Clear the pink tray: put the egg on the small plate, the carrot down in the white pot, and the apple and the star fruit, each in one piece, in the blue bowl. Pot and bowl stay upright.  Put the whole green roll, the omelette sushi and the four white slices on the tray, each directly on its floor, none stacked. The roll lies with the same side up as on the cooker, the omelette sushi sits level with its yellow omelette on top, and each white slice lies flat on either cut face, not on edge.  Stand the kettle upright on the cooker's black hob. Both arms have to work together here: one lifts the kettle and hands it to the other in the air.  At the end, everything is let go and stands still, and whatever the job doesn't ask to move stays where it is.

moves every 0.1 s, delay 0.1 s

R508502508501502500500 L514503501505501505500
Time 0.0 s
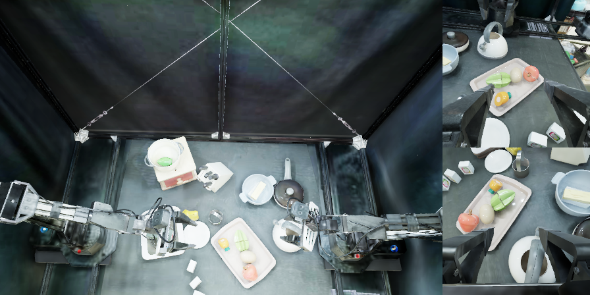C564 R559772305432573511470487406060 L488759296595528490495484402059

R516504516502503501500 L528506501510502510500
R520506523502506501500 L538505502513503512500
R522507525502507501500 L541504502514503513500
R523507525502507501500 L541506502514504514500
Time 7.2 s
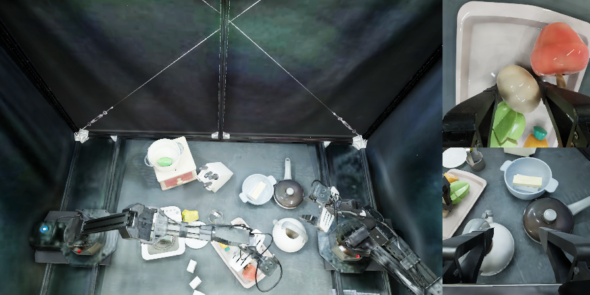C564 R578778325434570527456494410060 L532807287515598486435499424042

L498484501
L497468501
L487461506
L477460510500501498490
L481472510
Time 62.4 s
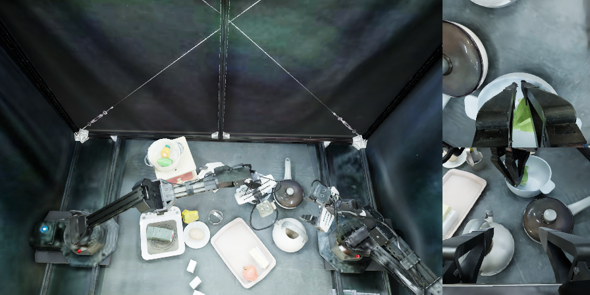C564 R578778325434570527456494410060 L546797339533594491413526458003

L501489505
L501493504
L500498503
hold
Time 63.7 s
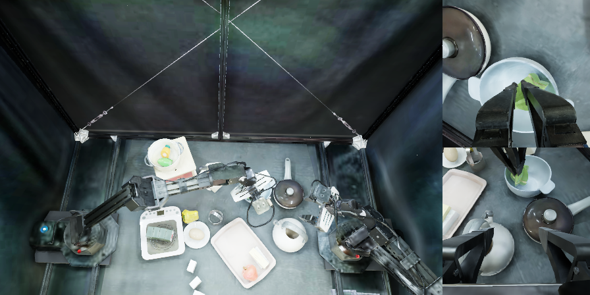C564 R578778325434570527456494410060 L543793342536593496416530456003

L500502510
L500503512502500500500
L500505512
L500506510502500501500
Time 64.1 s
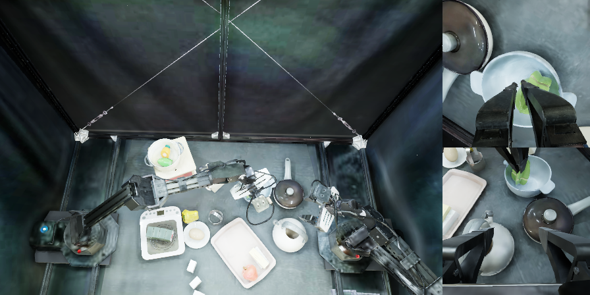C564 R578778325434570527456494410060 L543792344536593497416531456003

L500506507
L501507503
L501509501
L500510502
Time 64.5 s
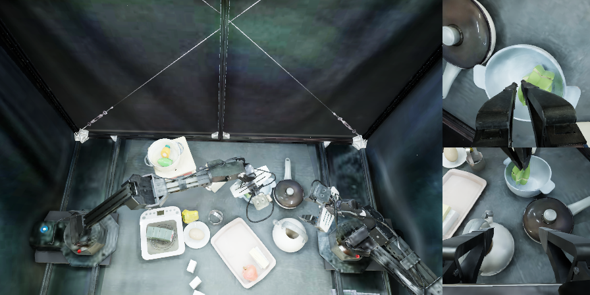C564 R578778325434570527456494410060 L543791346536593499416532456003

L500511502
L500511501
L500508501
L500506500
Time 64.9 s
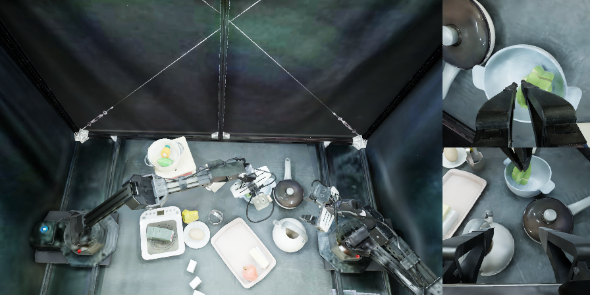C564 R578778325434570527456494410060 L543792346535594499416531456003

L500504501
hold
hold
hold
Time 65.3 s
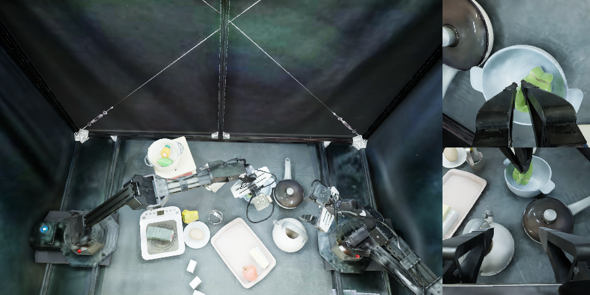C564 R578778325434570527456494410060 L543794346535594499416531456003

hold
L498500505
L498499508
L497498511
L497499511
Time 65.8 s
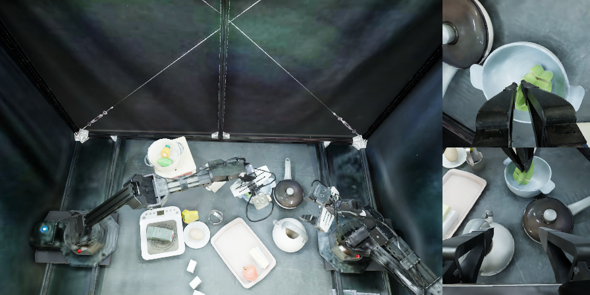C564 R578778325434570527456494410060 L542794348535594499415531457003

L498499509
L498499508
L498499507
L499499505
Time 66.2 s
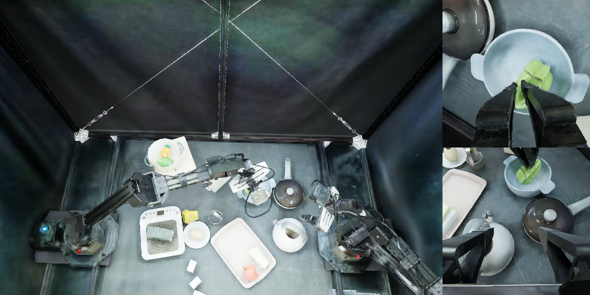C564 R578778325434570527456494410060 L541793351535594499415531457003

L500500503
hold
hold
hold
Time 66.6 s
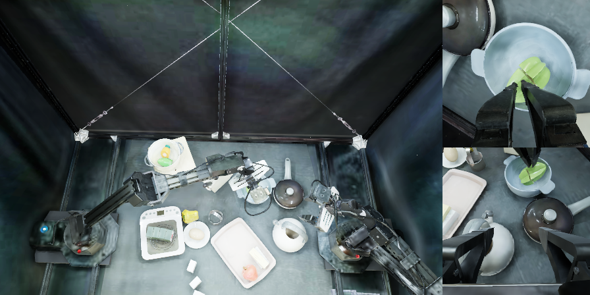C564 R578778325434570527456494410060 L541793352535594499415531456003

hold
L499488495499499500540
L498476491498499500540
L497476478497497500540
L498478466496496500523
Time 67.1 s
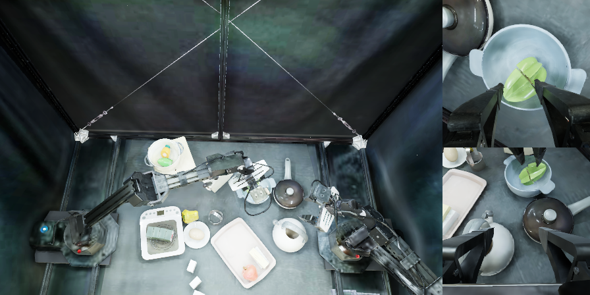C564 R578778325434570527456494410060 L540792352533594498416529455042

L497483456495495500511
L497490449494496500500
L496493449494496500500
L494494453495496500500
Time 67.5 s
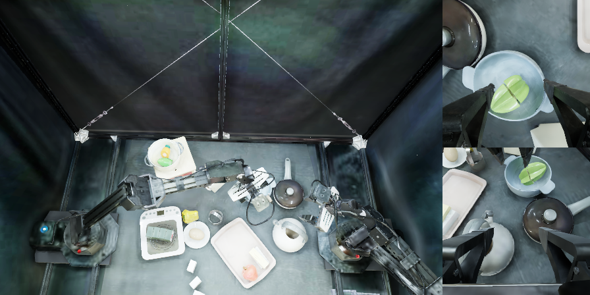C564 R578778325434570527456494410060 L539789339532594494419524447058

L493495454495496500500
L494495454495496500500
L494497454494495500500
L494498454494495501500
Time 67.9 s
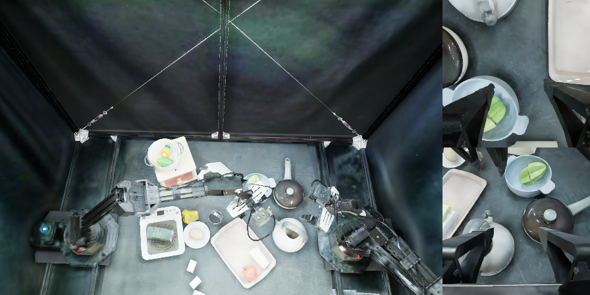C564 R578778325434570527456494410060 L537790324531594489423519440059

L494498455494496501500
L493498454494496500500
L493499454495496500500
L493498454495495500500
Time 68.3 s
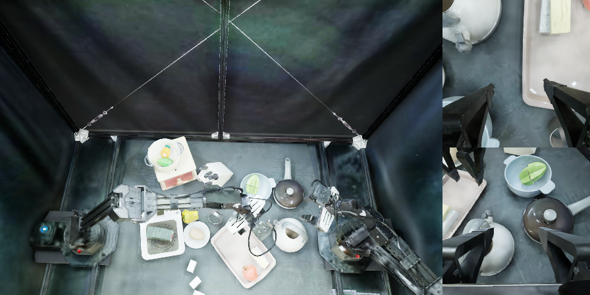C564 R578778325434570527456494410060 L535792312531594485426514434059

L493499454494496501500
L493500455494496501500
L492500455494495500500
L492500456495495500500
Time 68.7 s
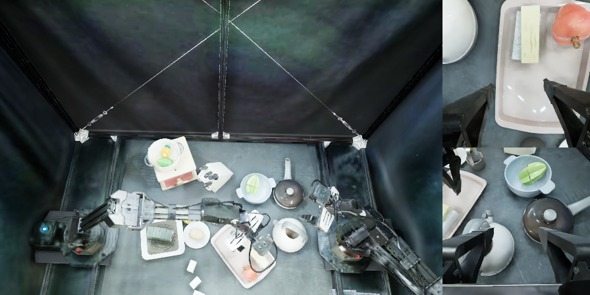C564 R578778325434570527456494410060 L533794298530593481431508428059

L494498466496497500500
L495497471497498500500
L495497475497498500500
L494497476497498500500
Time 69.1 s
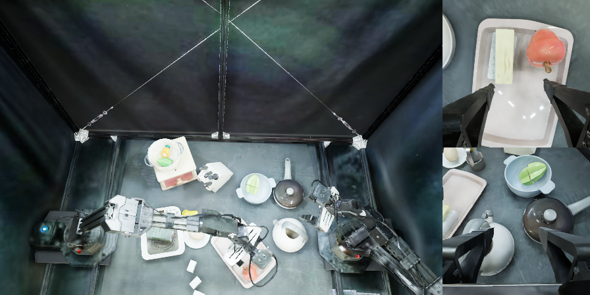C564 R578778325434570527456494410060 L532795287530593478434503425059

L495497477
L495496479498499499500
L496496483
L496495485498499500500
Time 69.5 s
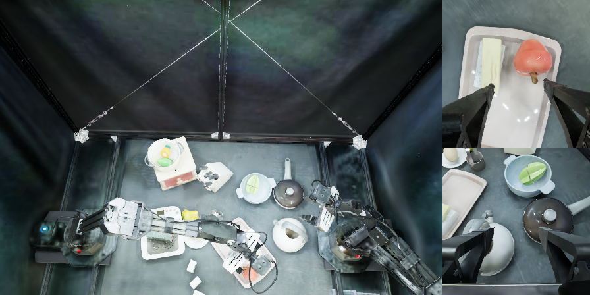C564 R578778325434570527456494410060 L531796281530592476436501423059

L496495486
L496496486
L496496486499500499500
L496496488
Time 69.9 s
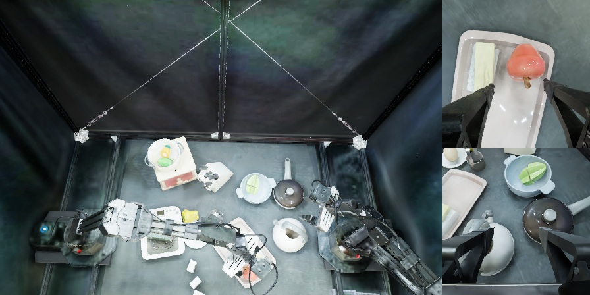C564 R578778325434570527456494410060 L531796278530592475437500422059

L497496491
L497495493
L497495494
L497494494
L497495494
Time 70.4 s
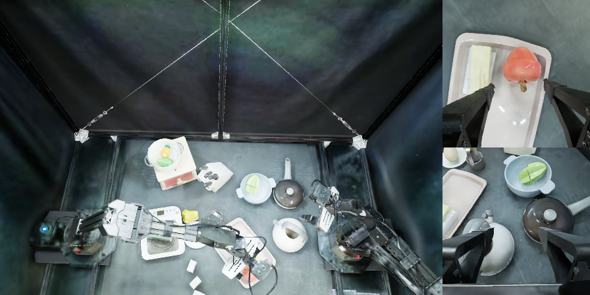C564 R578778325434570527456494410060 L531796277531592475437499422059

L497496495
L498498498
L500498499
hold
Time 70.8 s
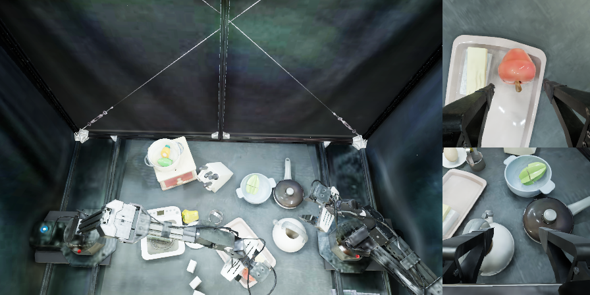C564 R578778325434570527456494410060 L530795276531592474437500423059

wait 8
L503508498
L504514496
L505519495
L504522495
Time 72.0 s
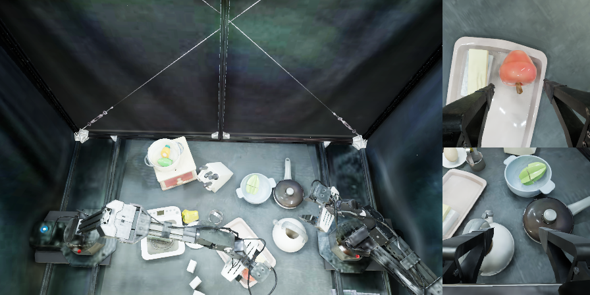C564 R578778325434570527456494410060 L531796275532591474437500422059

L503521495
L503518495
L504516497
L504516497
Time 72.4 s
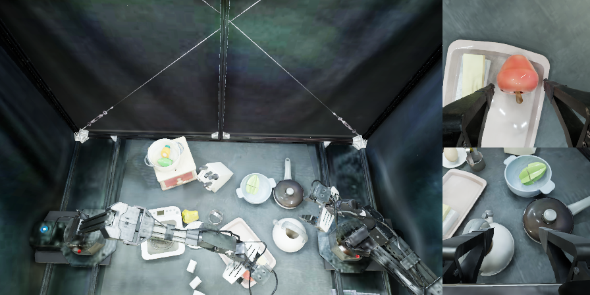C564 R578778325434570527456494410060 L532800274532591474437500422059

L504515497
L504515496
L502513497
L501511498
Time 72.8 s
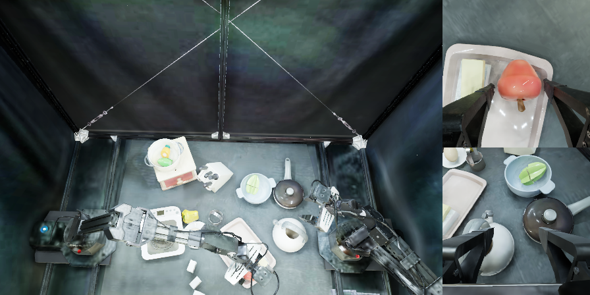C564 R578778325434570527456494410060 L533802273532591474437500422059

L500510499
L499509499
L500508499
L500508499
L500507499
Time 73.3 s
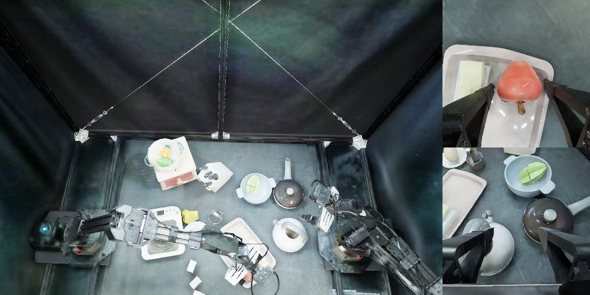C564 R578778325434570527456494410060 L534803273532591474437500422059

L500504499
L499502500
hold
hold
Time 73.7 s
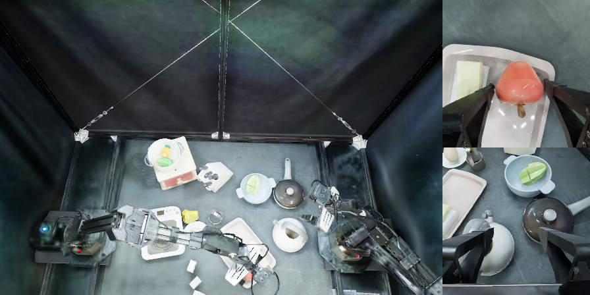C564 R578778325434570527456494410060 L533805273531591474437500422059

hold
L500500500500499501460
L500500500500499501460
L500500500500500500460
L500501500500500500460
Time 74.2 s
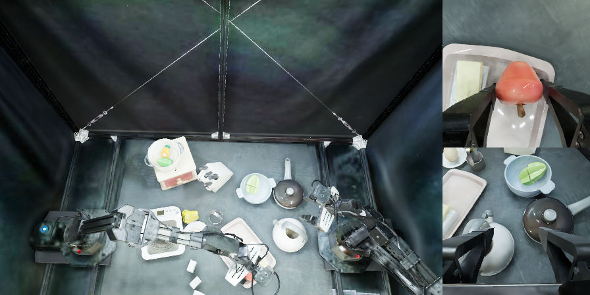C564 R578778325434570527456494410060 L534805273531592474438499422049

L499501500500500500460
L499501500500500500460
L499488501
L499474501501501501490
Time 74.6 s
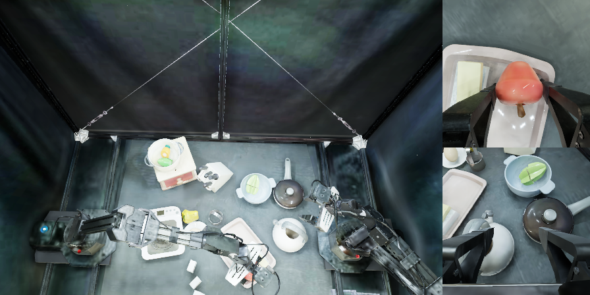C564 R578778325434570527456494410060 L534804273531592474438499422049

L502465512507507500490
L506461521512511499490
L508464531515514499490
L508468536516514500490
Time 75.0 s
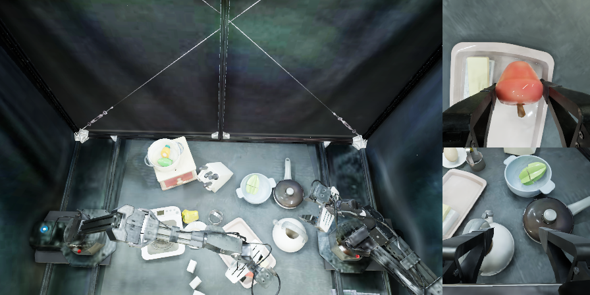C564 R578778325434570527456494410060 L533798276526595480430504429048

L507476542517513501490
L507483546517512501490
L507486547517512502490
L507486546516512502490
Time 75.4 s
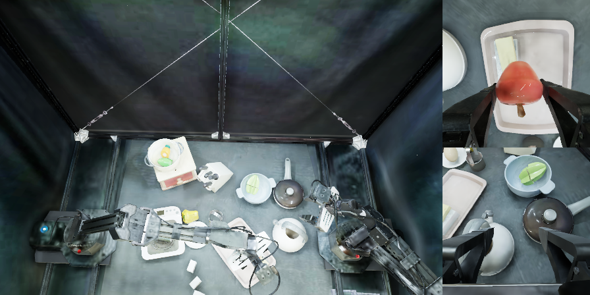C564 R578778325434570527456494410060 L535790287523597495418516445048

L506488546516512502490
L506488546516512502490
L506489546517512502490
L506489547517512502490
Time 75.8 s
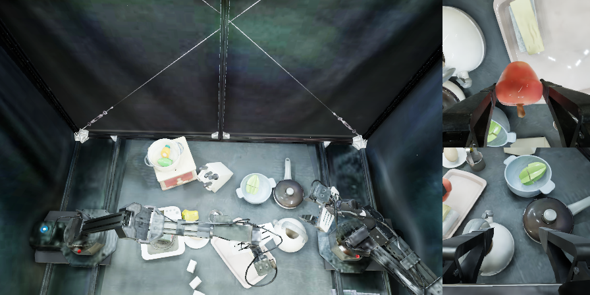C564 R578778325434570527456494410060 L537786301520597510409523465048

L506489547517512502490
L505490547517512502490
L505491547517512502490
L506491548517512501490
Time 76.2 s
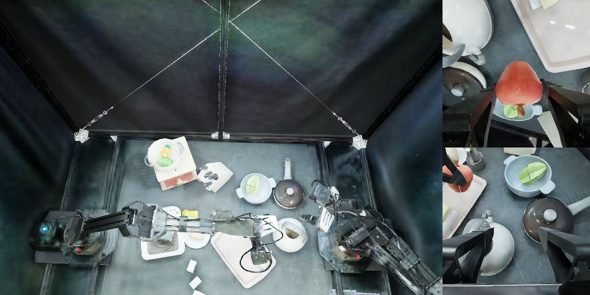C564 R578778325434570527456494410060 L539783314521594526404525487048

L506492548517512501490
L504494548517512502490
L503496549517512502490
L503494548517512502490
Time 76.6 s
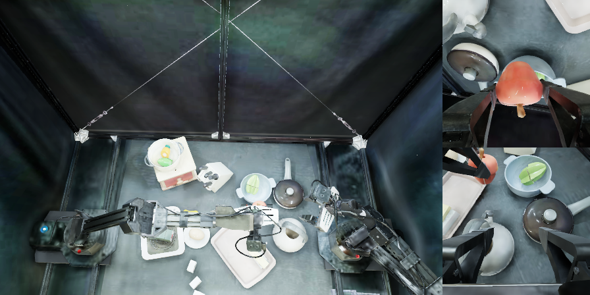C564 R578778325434570527456494410060 L542783327525588540403523509048

L503496546517512501490
L504498544517512501490
L502495530512508500490
L499491518506503499490
